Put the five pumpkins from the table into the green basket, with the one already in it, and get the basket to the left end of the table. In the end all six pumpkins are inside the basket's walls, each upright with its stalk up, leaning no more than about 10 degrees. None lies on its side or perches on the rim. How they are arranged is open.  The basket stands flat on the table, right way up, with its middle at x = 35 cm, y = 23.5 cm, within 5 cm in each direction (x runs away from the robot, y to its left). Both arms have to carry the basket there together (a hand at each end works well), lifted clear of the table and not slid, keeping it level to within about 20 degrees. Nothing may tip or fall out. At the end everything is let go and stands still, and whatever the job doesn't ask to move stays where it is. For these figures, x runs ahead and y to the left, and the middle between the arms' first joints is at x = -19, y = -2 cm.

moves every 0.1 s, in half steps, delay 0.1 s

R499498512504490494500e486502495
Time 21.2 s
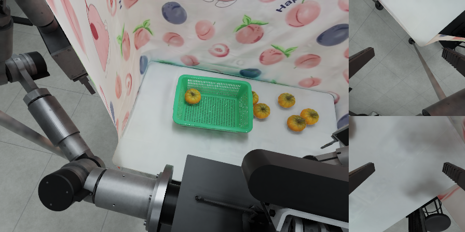C564 R654693298499600500553501415092e614670283 L440622336503600499554498416093e400599327

R490488553516466475500e449504483
R465468605535440458500e410506466
R425434643551426452500e386502452
R384400652559424458500e384492446
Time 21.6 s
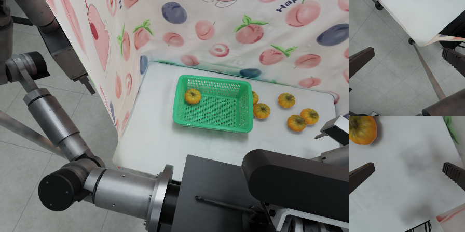C564 R647686317519595526581500441092e603670278 L440622336503600499554498416093e400599327

R370388627558438470500e402488448
R401414579541462483500e437490464
R458460531518484495500e475494486
R492488507
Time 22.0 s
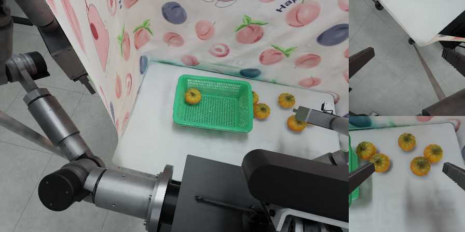C564 R627670335518579558595501470092e588669271 L440622336503600499554498416093e400599327

R502496502
R500496502
R500494502
R500494502
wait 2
R498504506498498498500e502500502
R496518524492488497500e509500507
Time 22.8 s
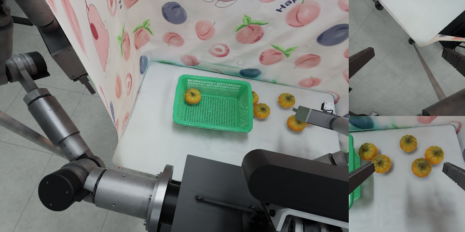C564 R628670335518580558595500470092e588669271 L440622336503600499554498416093e400599327

R487536545486476497500e517498515
R480554559482464497500e525500520
R472568564480456501500e532500524
R466576566480454505500e536498526
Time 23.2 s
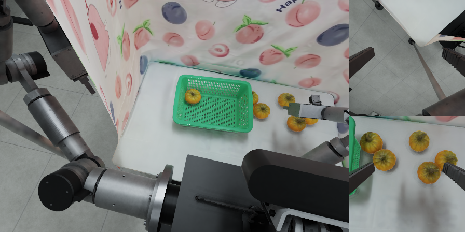C564 R623682347505586550600497496092e593669275 L440622336503600499554498416093e400599327

R458578561483452511500e536496526
R451574553487454517500e538496526
R449562544491458521500e536494524
R454548533493464520500e531494520
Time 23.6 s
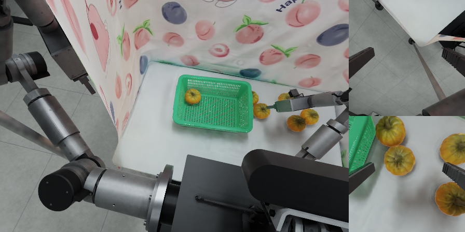C564 R612698359477590537594511533092e600668280 L440622336503600499554498416093e400599327

R463530523497474516500e523494516
R477516512499486510500e513498507
R490506505500496504500e504500502
hold
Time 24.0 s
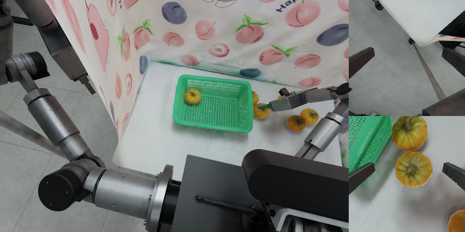C564 R608701361468588534590517541092e604667282 L440622336503600499554498416093e400599327

hold
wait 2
R502512502
R500522504
R500528504
